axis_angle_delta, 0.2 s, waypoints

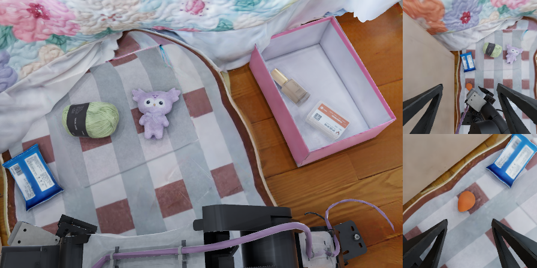R 167 243 74, 28 37 -88, 79 -61 0, 74. L 271 280 318, 47 1 -88, 2 -100 0, 90. Camera 56 -3 801, 32 -11 -94, -33 -94 0

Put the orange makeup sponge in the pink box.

right position: 0.2 0.7 -0.9; rotation: 0.54 -0.78 -0.32 1.6; gripper: 7.5
left position: 0.0 0.0 0.0
